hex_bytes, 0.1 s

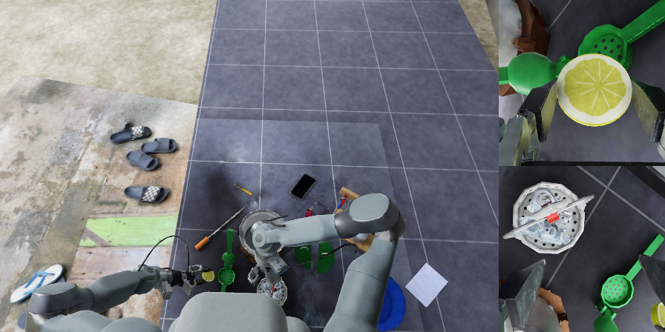R 33 1201 156, -5 95 -30, -82 -22 -53, 79. L -201 1344 193, 76 64 15, -41 64 -65, 58. Camera 1434, -1 87 49, 100 1 0

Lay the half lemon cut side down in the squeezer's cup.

7B08148057787A78943568357B582789C7E594DD4F
